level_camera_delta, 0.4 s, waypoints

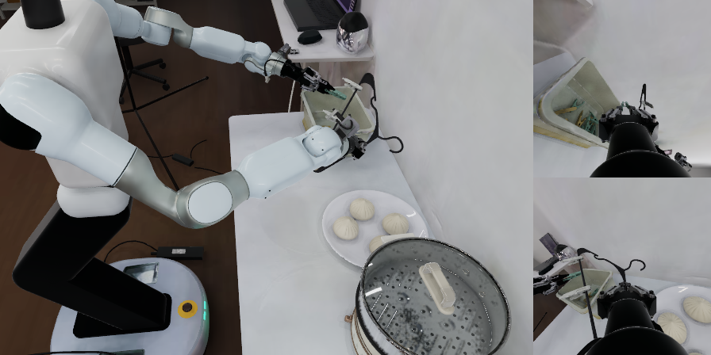R 300 786 982, 58 49 65, 56 35 -76, 6. L 226 763 1249, 87 24 -43, 7 -92 -38, 24. Camera 974, 0 69 73, 100 0 0

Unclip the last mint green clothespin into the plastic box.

R499500501500500500494 L501503502500501500541
